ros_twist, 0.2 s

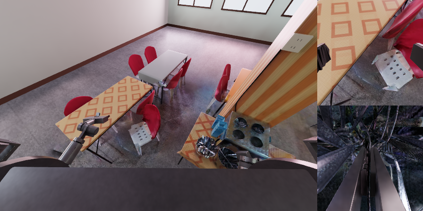R 304 -653 133, 28 41 -87, 84 33 43, 2. L 640 536 336, 74 0 -67, 3 -100 3, 96. Base. Camera 60 -1 1200, 64 1 -77, 1 -100 0

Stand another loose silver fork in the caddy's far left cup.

right_twist: {linear: {x: -0.001, y: -0.009, z: 0.066}, angular: {x: -0.11, y: 0.04, z: -0.07}}
right_gripper: {position: 0.000}
left_twist: {linear: {x: 0.000, y: 0.000, z: 0.000}, angular: {x: 0.00, y: 0.00, z: 0.00}}
left_gripper: {position: 0.096}
cmd_vel: {linear: {x: 0.000, y: 0.000}, angular: {z: 0.00}}
